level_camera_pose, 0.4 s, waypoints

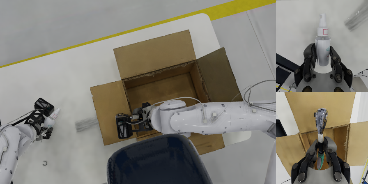R 6 1086 157, -41 90 17, -15 -25 96, 17. L -365 1250 139, 19 94 30, 85 0 -53, 41. Camera 1309, 0 98 22, 100 0 0
R501772289459590517485475596017 L409813285519594530585500447041

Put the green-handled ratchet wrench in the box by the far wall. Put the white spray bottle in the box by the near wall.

R519778314455588514470470591000 L410795286519593530584500446025
